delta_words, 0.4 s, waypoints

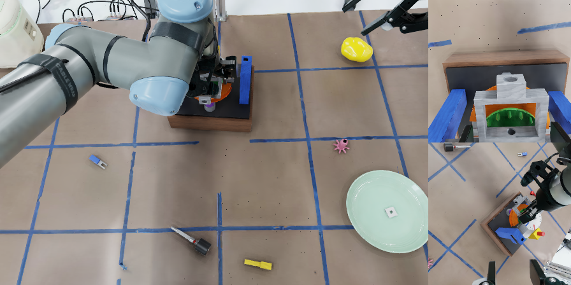R 184 327 340, -44 88 18, -65 -45 61, 38. L -48 609 448, 3 97 25, -99 1 10, 82. Camera 802, -5 91 42, 100 5 0

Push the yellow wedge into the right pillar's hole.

R up 3 open 1 L right 1 up 30 near 12 tipnear 1 cw 1 close 1
